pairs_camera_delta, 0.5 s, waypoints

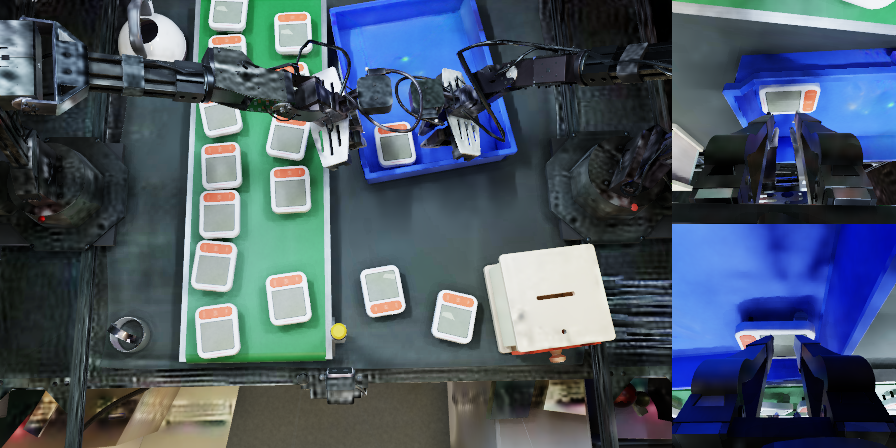R 154 -148 998, -54 31 78, 12 95 -30, 15. L 39 -144 953, 54 14 83, -12 -96 24, 15. Camera 989, 0 -24 -97

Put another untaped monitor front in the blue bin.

R: position x=-50 y=+14 z=-66 rotation rx=+0.0 ry=+0.0 rz=-1.0 grip=-1 | L: position x=-70 y=+24 z=-27 rotation rx=+0.0 ry=+0.7 rz=+0.2 grip=-1
